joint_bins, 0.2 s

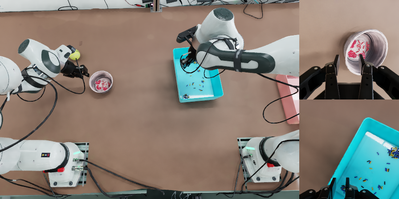R joints 26 7 13 -124 11 136 -1, 429 -133 201, -2 20 -98, 53 -83 -18, 22. L joints -2 -1 -4 -151 -41 147 26, 428 426 113, 4 -36 -93, 5 -93 37, 41. Camera -20 55 1069, 30 1 -96, -3 -100 -2

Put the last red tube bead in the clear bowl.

128 128 128 128 128 127 128 63 131 123 128 128 132 123 126 116
